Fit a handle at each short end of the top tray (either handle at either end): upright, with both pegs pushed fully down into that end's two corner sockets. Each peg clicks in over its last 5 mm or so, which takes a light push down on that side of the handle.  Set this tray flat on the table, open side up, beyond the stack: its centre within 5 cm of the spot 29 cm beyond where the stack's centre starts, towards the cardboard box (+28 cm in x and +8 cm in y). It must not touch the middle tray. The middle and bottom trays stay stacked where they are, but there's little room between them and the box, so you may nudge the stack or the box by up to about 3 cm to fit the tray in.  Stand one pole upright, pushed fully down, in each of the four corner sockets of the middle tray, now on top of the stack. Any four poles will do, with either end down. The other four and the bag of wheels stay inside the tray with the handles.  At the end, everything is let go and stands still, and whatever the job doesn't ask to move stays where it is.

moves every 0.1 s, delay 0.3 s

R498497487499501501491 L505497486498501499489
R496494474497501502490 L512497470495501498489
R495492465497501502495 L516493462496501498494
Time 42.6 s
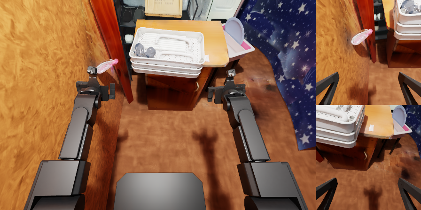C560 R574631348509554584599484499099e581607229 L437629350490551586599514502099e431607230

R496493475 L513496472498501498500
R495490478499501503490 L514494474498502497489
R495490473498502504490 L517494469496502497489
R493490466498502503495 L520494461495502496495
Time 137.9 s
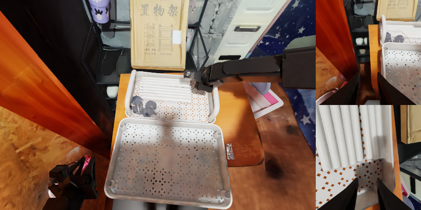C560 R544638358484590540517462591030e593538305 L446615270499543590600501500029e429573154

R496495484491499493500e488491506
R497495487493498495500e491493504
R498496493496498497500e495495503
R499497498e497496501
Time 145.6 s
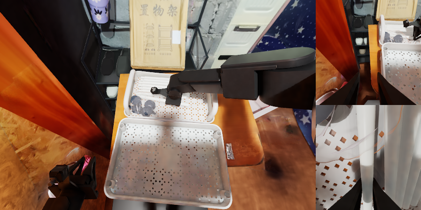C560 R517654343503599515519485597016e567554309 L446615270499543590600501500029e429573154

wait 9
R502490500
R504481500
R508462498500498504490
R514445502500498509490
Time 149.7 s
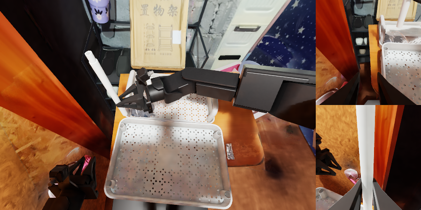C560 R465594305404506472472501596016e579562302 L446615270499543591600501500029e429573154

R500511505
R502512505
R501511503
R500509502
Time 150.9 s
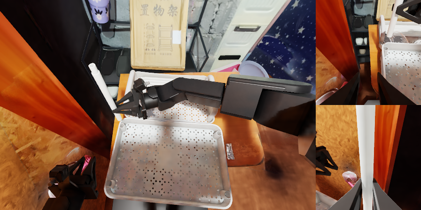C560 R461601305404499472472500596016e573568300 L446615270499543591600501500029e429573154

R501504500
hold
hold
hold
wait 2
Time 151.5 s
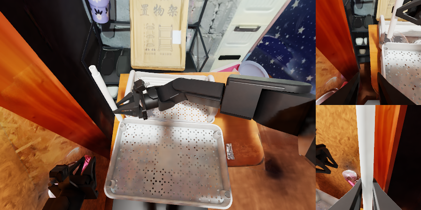C560 R461602305404501471471500596016e573568300 L446615270499543591600501500029e429573154

R498499497
R495499494
R496505493
R498511494
R499509497
R500510502
R501508501
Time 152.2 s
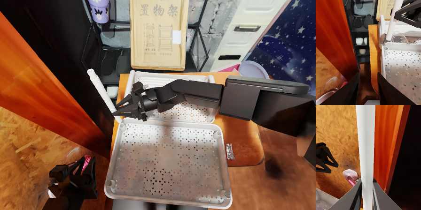C560 R460604302405500470470499595016e572569300 L446615270499543591600501500029e429573154

R500510500
R500507499
R500505500
R500505500
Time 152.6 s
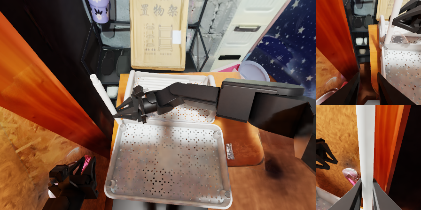C560 R460608303404501471471500596016e571570300 L446615270499543591600501500029e429573154

R500507500
R500509500
R500506500
R500503500
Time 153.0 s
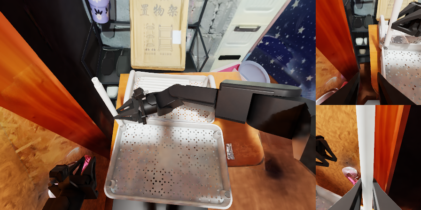C560 R460610303404501471471500596016e570571299 L446615270499543591600501500029e429573154

hold
hold
hold
hold
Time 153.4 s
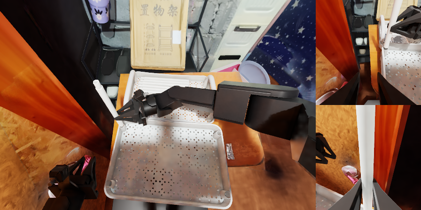C560 R460612303404501471471500596016e569572299 L446615270499543591600501500029e429573154

hold
R500502500
R500505501
R500506501
R499506500
R499506500
R499504500
hold
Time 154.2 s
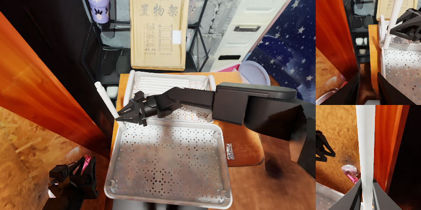C560 R460614303404501471471500596016e568572299 L446615270499543591600501500029e429573154

hold
hold
hold
R500503500
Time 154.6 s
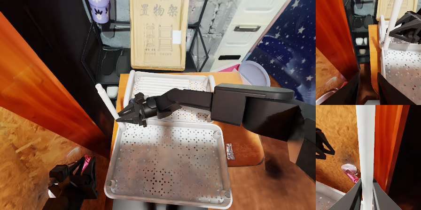C560 R460616303404501471471500596016e567573299 L446615270499543591600501500029e429573154

R500507500
R500509500
R500506499
R500505500
R500506500
R500508500
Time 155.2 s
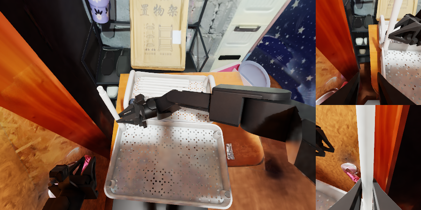C560 R460618303404501471471500596016e565573298 L446615270499543591600501500029e429573154

R500508499
R500504499
hold
hold
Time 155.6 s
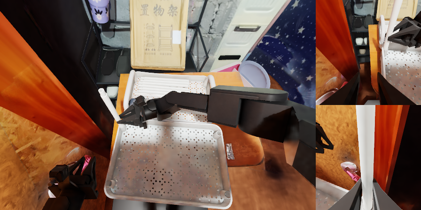C560 R460621303404501471471500596016e564574298 L446615270499543591600501500029e429573154

hold
R500499500501500500517 L503501486504504499500
R500499500501500500517 L506503471507509499500
R500498500500500500515 L504514459502510499500
L504519456501511500500
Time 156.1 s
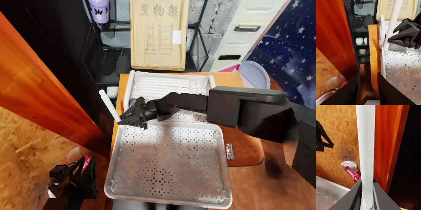C560 R460621303404501471471500596016e564574298 L447613271500539592600500500029e429572154

L506515461504510499500
L506517460502510500500
R515498505 L509521459501511501500
R529498509 L511522461502511500500
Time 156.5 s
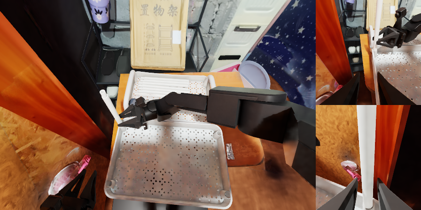C560 R460622303404501471471500596031e564574298 L450613258515524596599498485029e423562150

R540500514 L512524461502510499500
R535503516502502496500 L507519471499507500500
R528497519503503492500 L508520470499507500500
R522488516503503490500 L513518467503509500500
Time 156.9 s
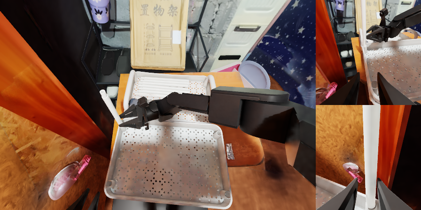C560 R464620302405498470470500595031e566574298 L454618247526515595596500474029e420558149

R526482519503503490500 L515527462502510500500
R522486517503503494500 L508520474500507500500
R520484519504504491500 L501512489497503500500
R521482520503505485500 L499502499
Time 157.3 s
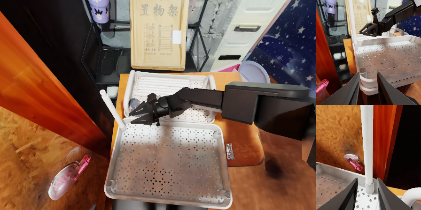C560 R474621307405513472472502596031e576569299 L460624235538508592593501462029e419558149

R528474525505505484500
R530474530507506483500
R528477525506506484500
R527480521505505484500
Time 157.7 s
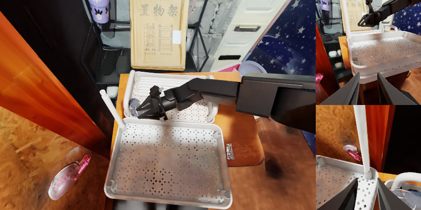C560 R480619311408530476476505597031e583563300 L460628232539510592592501461029e419558149

R530486521504505483496
R532491523505506482500
R534497522505506482500
R535500520504505482500
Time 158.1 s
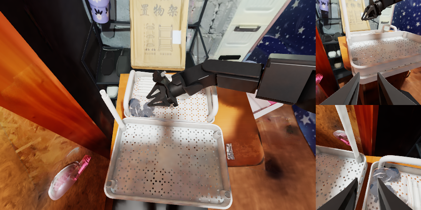C560 R489613320417554485485504599030e591552302 L460628232540510591592501460029e418558150

R537505522504505482500
R537507523504506483500
R527504517502505489500
R528508517502505490500
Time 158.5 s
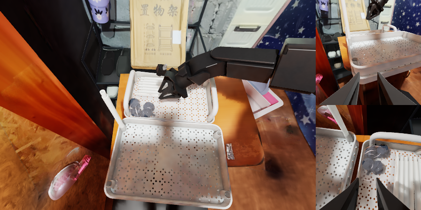C560 R502614328436577495492500600027e594543303 L460628232540510591592501460029e418558150

R534513521504506486500
R531511520503506487500
R531510520503505487500
R534512522504506485500
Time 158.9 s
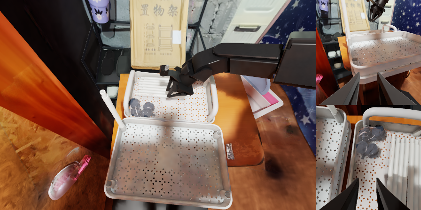C560 R509618332448585499496499600027e594540304 L460628232540510591592501460029e418558150

R528510519504505488500
R528510518504504488500
R531512520504505485500
R525510519503504488500
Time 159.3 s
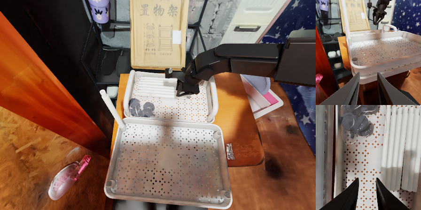C560 R521626338467594505503495600027e594539305 L460628232540510591592501460029e418558150

R521509519504503488500
R524510520504504486500
R523510518503504488500
R516512514503503493500
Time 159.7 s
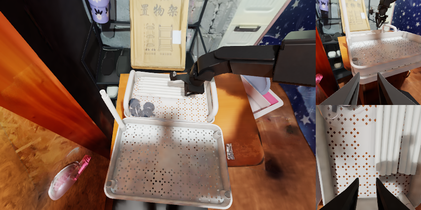C560 R531632343485598510506491599027e592539306 L460628232540510591592501460029e418558150

R510514509502501496500
R506515505501501497500
R505515502500501497500
R504511501
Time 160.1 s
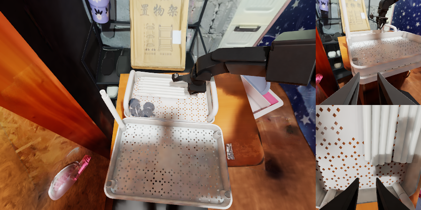C560 R538637349496599514509486599027e588541307 L460628232540510591592501460029e418558150

R505508503
R505507503501501498500
R504508502
R502508501500500498500
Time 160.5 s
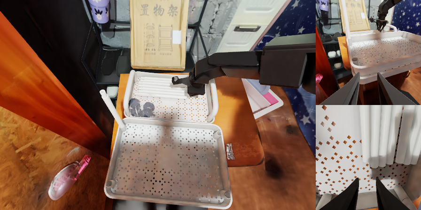C560 R539641349498599514509486599027e586543307 L460628232540510591592501460029e418558150

R503507502
R503504502
R503502501
R502501501
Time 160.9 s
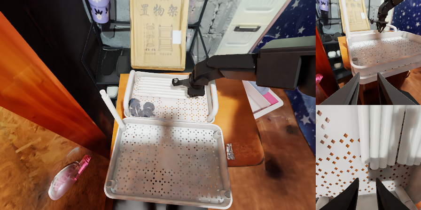C560 R539644349500599514509486599027e585544307 L460628232540510591592501460029e418558150

R502500501
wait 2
R506509497
R511518495
R509522493
R506519497
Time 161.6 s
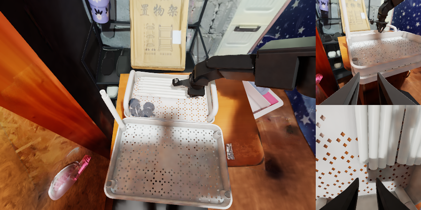C560 R540645350501599515509485598027e584545307 L460628232540510591592501460029e418558150

R493508503
R485501504
R481498503
R481498502
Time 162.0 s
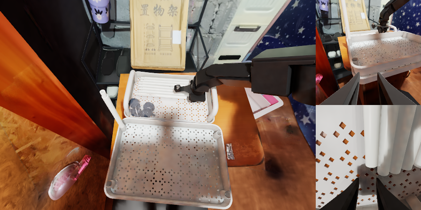C560 R542653348501599514509486599027e582549307 L460628232540510591592501460029e418558150

R489498501
R494498500
R497498493
R497498488
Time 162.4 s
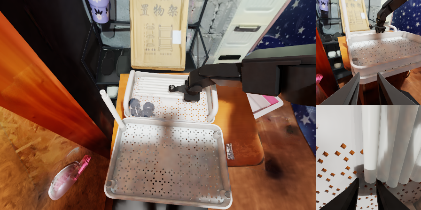C560 R537653349502599515508485599027e578551308 L460628232540510591592501460029e418558150

R497499486
R500499488
R505498490
R506498489
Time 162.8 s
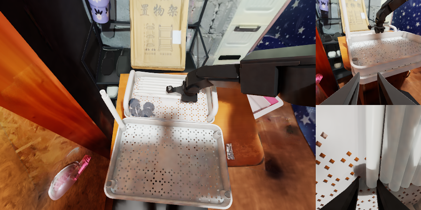C560 R534653347502599516507484599027e577551308 L460628232540510591592501460029e418558150

R506499489
R506499492
R506498498
R506499502
